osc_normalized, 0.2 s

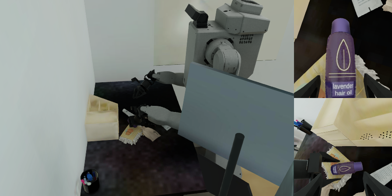R 470 -107 174, 66 61 -44, 29 -75 -60, 57. L 489 35 37, 26 -42 -87, -94 -31 -13, 61. Camera 532 1340 1154, -8 -82 -56, -100 10 0

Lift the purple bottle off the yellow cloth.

[0.000, 0.000, 0.000, 0.000, 0.000, 0.000, -0.28, -0.009, -0.010, -0.002, -0.007, -0.008, 0.010, -0.38]
